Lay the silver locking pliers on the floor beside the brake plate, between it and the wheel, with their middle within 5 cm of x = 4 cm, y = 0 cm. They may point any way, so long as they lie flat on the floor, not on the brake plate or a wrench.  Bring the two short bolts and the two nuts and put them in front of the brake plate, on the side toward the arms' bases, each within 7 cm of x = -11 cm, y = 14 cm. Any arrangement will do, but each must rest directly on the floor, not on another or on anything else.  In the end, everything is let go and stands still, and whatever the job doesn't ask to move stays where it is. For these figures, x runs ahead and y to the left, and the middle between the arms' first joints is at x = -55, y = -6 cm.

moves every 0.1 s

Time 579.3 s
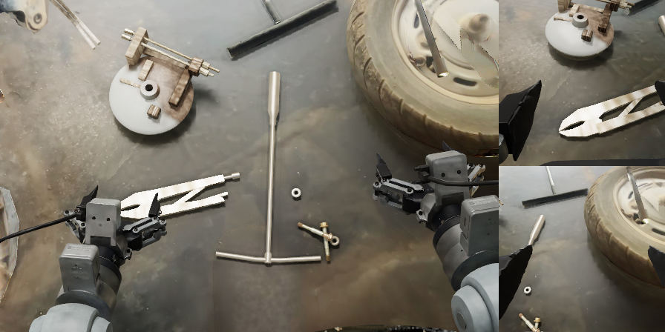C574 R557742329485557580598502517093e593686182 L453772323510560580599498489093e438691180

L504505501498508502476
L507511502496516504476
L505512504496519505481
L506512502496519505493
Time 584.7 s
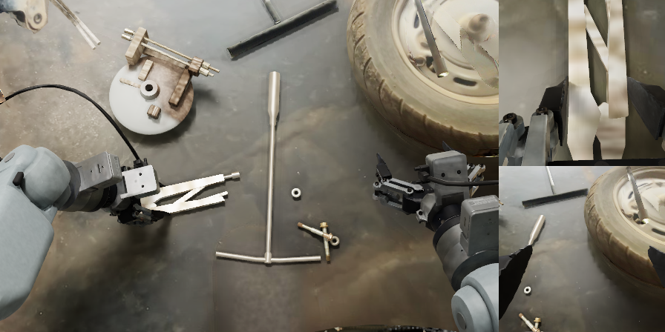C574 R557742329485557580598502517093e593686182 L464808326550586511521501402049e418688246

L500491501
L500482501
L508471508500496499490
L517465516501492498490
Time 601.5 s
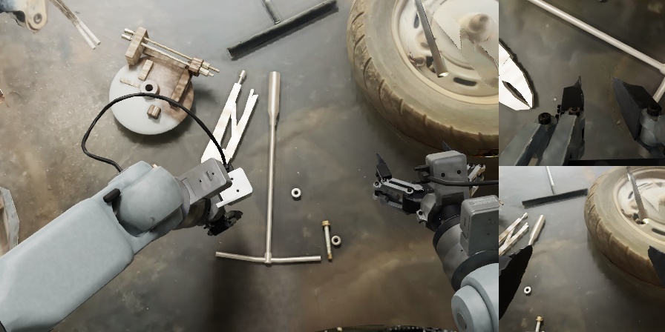C574 R557742329485557580598502517093e593686182 L497795319536592518540502408026e413684248

L533501488500512501500
L534501487500512501500
L534502485499512501500e517498521
L533502487499512501500e519498522
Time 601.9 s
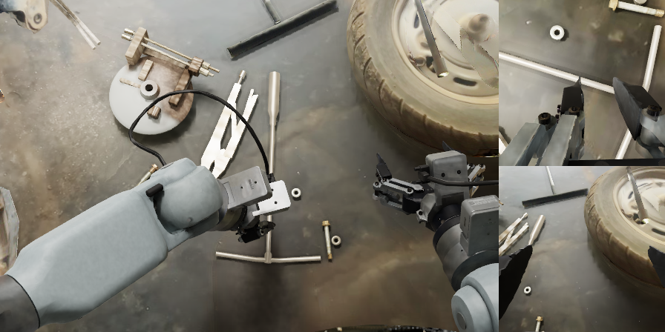C574 R557742329485557580598502517093e593686182 L511795314538592511523502403026e420685255

L533502488499512501500
L521502492500507501500
L519503493500506501500
L520505491500506501500
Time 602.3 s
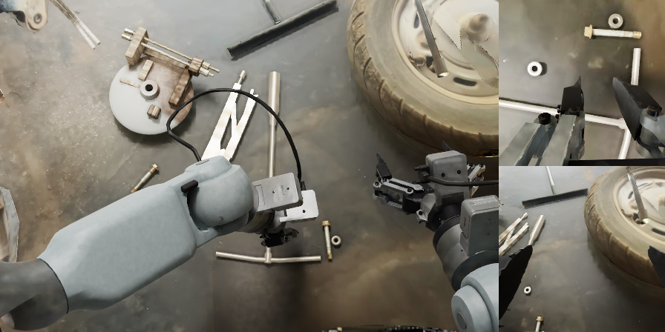C574 R557742329485557580598502517093e593686182 L522796311538592506512502401026e426685260

L525502490499507500500
L518503492499505500500
L510502497500503501500
L509503496
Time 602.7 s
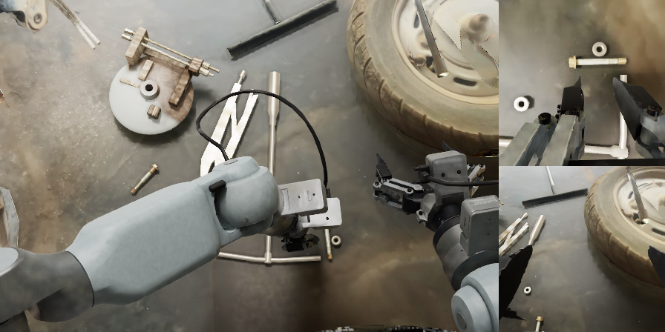C574 R557742329485557580598502517093e593686182 L529797309538592503505501400026e432686263

L509503497500501500500
L508504497
L506504497500501500500
L506504496e506498505
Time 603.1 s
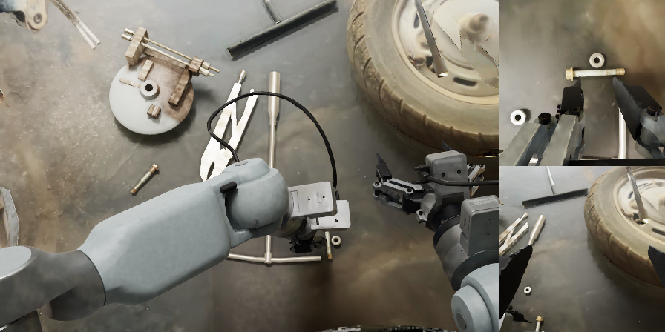C574 R557742329485557580598502517093e593686182 L532798308538592502504501400026e435686264

L506503496e506498506
L505502499500501501500
L505502499
L502501499
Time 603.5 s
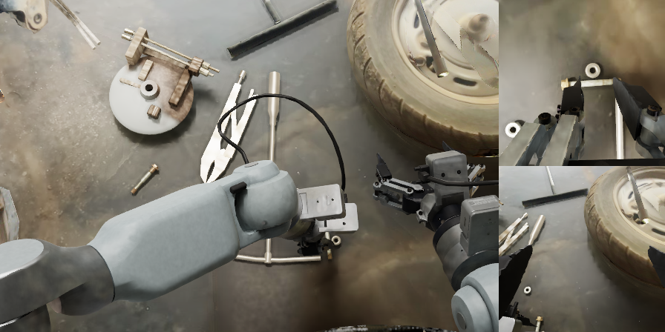C574 R557742329485557580598502517093e593686182 L535798307538592502503501400026e437685265

hold
L498501500
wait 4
L502508500
L504514500
L504516499
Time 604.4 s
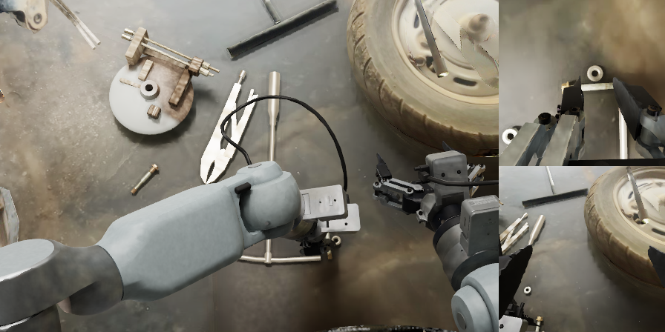C574 R557742329485557580598502517093e593686182 L536801307538592502503501400026e439686265

L502513499
L502510499
L503508499
L503509499
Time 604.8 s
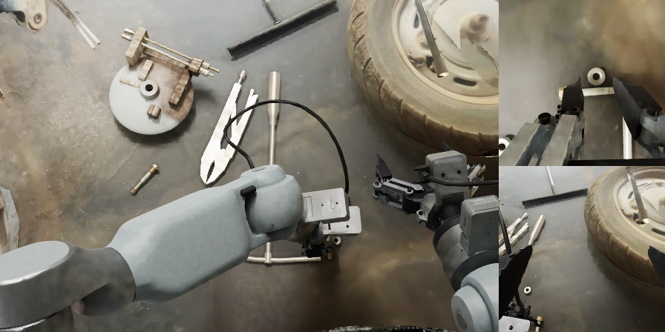C574 R557742329485557580598502517093e593686182 L537805307538593502503501400026e443687265

L502508499
L503508499
L502507499
L502504499
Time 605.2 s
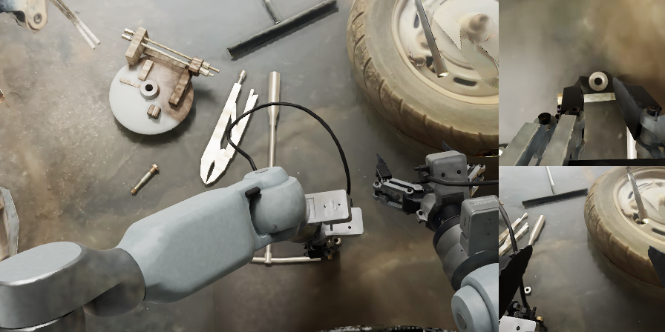C574 R557742329485557580598502517093e593686182 L538808307538593502503501400026e446687265

L500502499
hold
hold
hold
L500500499500501500474
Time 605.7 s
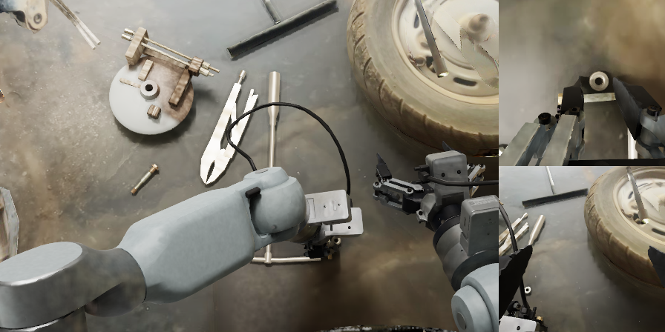C574 R557742329485557580598502517093e593686182 L538808307538593502503501400023e446688265

L500500499500500500474
L500500499500500500482
L500500500500500500487
L500500500500500500487
L500500500500500500487
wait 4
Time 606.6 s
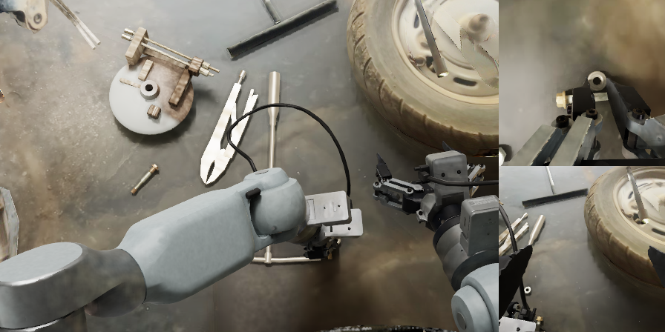C574 R557742329485557580598502517093e593686182 L538808307538593502502501400014e446688265

L497487501
L494474501
L485472506500499499490
L479477509500498498490
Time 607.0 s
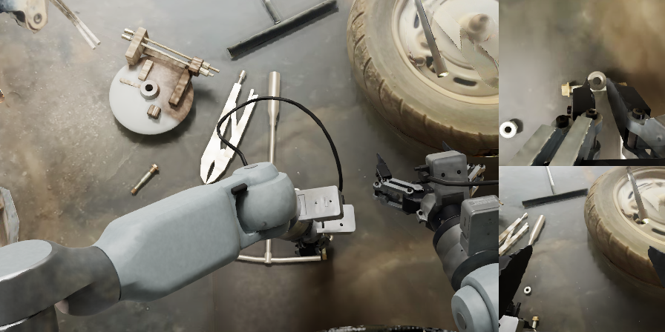C574 R557742329485557580598502517093e593686182 L532801308537593502503501400014e438686265

L469484510500496499490
L482489507
L483492507501497499490
L476493507500495499490
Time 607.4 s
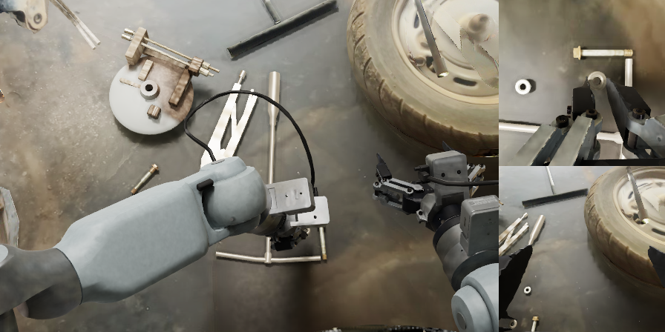C574 R557742329485557580598502517093e593686182 L522798310537593504508501400014e428684263

L463495510500493500490
L478495507500495499490
L481496506500495499490
L475496508500494499490
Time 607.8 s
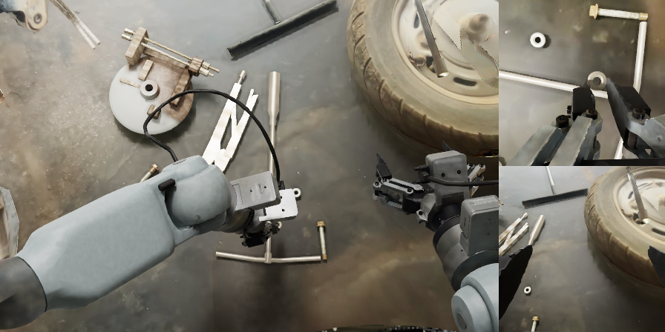C574 R557742329485557580598502517093e593686182 L512797312537593506515500401014e421682260

L465497511501492500490
L478497508501494499490
L481497505500495499490
L475497508500493499490e483493495
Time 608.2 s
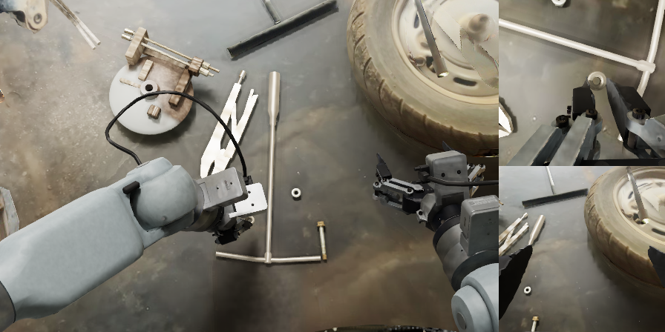C574 R557742329485557580598502517093e593686182 L499797314536593510525501403014e413680256

L464498512500491500490
L477498507500495500490
L480497507501495499490
L475498508501493499490
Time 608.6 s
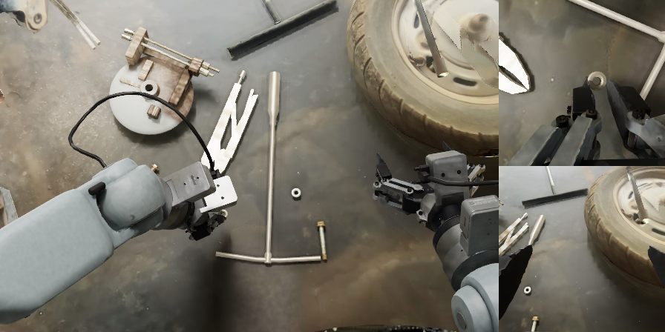C574 R557742329485557580598502517093e593686182 L489797317536592513533501405014e408678253

L463500510500491500490
L478499508500494499490
L477499508500495500490
L472500509500493500490
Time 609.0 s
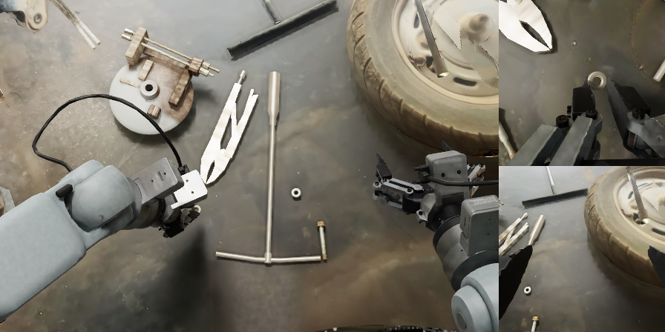C574 R557742329485557580598502517093e593686182 L476798319534593517542501409014e403676249

L462501512500492500490
L475501508500495500490
L476501507500495500490
L473502508500494499490
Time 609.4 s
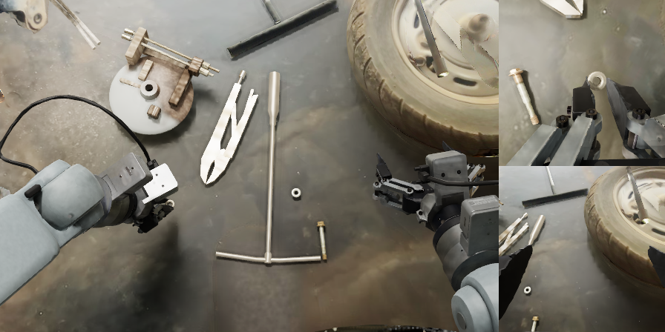C574 R557742329485557580598502517093e593686182 L465798322533593519550501413014e399674247

L461504511500494500490
L473502508500496500490
L479504507
L481505507501499499490
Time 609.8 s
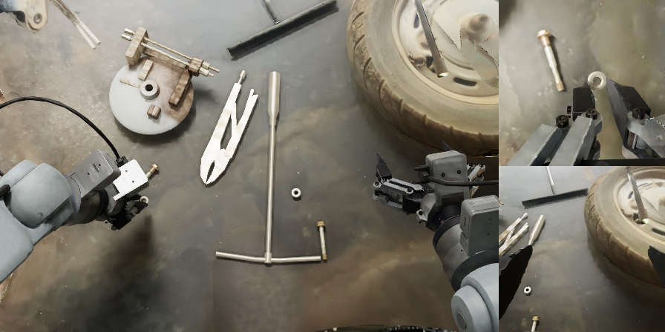C574 R557742329485557580598502517093e593686182 L454800324532592521553500415014e397673246

L476507507500498500490
L480505507
L486502507
L493504506
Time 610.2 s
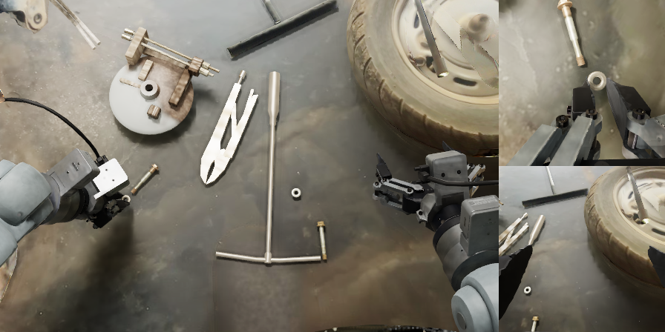C574 R557742329485557580598502517093e593686182 L447803325531593521555500416014e397673246

L497506504
L499507503
L498506502
L498506502
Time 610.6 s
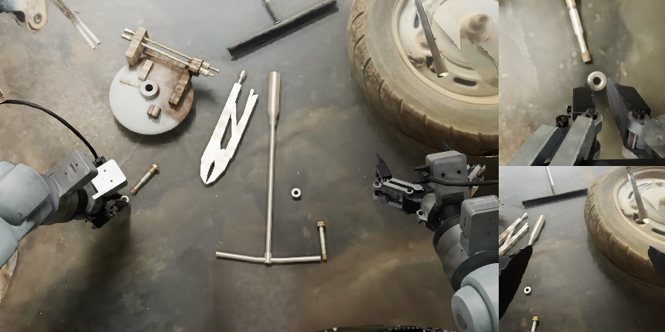C574 R557742329485557580598502517093e593686182 L446806325532593521555500416014e399674247

L498506502
L499505502
L499502502
L500500502
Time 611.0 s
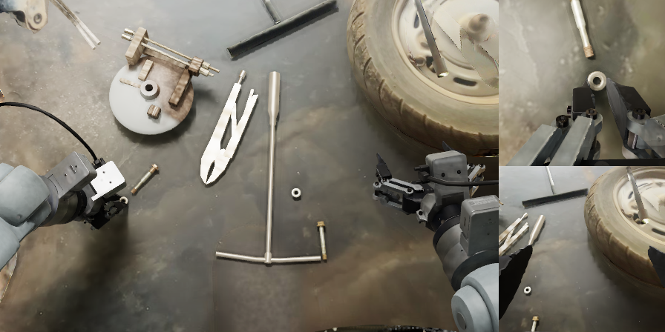C574 R557742329485557580598502517093e593686182 L445808325532593521555500416014e401675248

L501499502
L501499502
L501499502
L501499502
L501499502
L501499502
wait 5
L501499500500500500514
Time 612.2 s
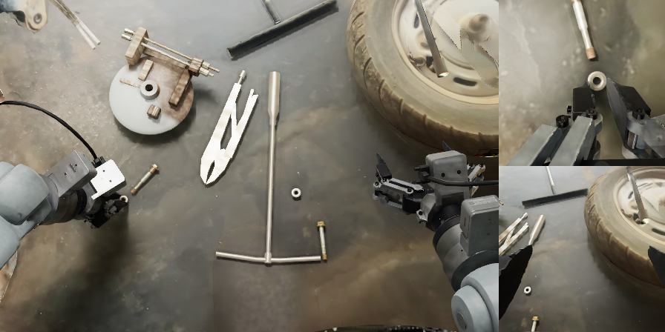C574 R557742329485557580598502517093e593686182 L445808326532592521555500416014e401675248

L501499500500500500511
L502487499500500500509
L503476499
L517474496501498500500
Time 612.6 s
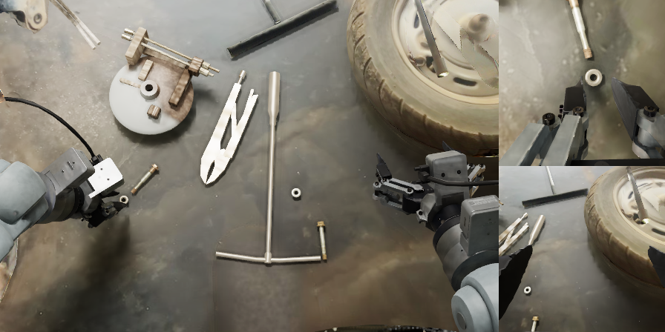C574 R557742329485557580598502517093e593686182 L445802325530593521556501417024e397673246

L532479493500496499500
L539483488499497498500
L537488490499494499500
L536492490499491499500
